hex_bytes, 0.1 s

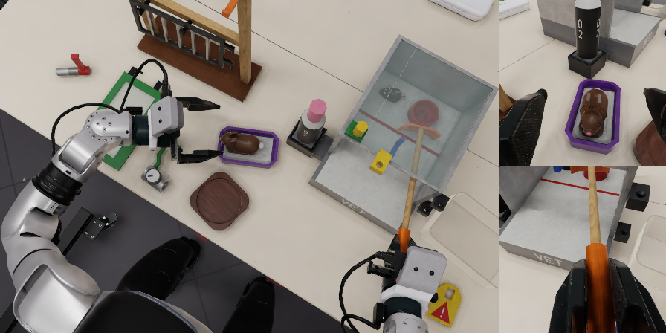R 234 716 53, 23 51 83, 97 -1 -26, 17. L -59 745 244, 96 26 9, 10 0 -100, 77. Camera 849, 0 97 24, 100 0 0

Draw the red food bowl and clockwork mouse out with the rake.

8277D38637AB80E834FFF800800800800800800116
